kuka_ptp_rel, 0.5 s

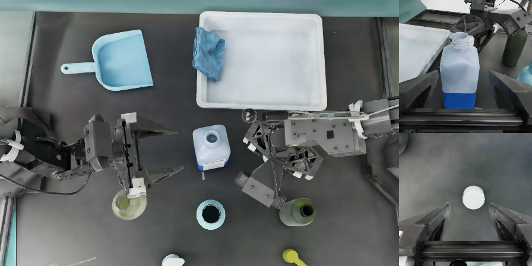R joints 2 6 34 0 51 -58, -2 -148 42, 1 -3 -100, 51 86 -2, 49. L joints -14 1 60 -31 -55 12, -17 61 148, 18 -97 -16, -98 -19 5, 65. Camera -160 5 803, 26 1 -97, 2 -100 -1

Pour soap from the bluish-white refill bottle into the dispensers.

R: PTP_REL {A1 -7.87, A2 -4.33, A3 0.59, A4 14.96, A5 -1.19, A6 -4.15}
R: GRIP(49.8)
L: PTP_REL {A1 0.98, A2 -9.01, A3 -3.45, A4 -13.59, A5 22.32, A6 5.32}
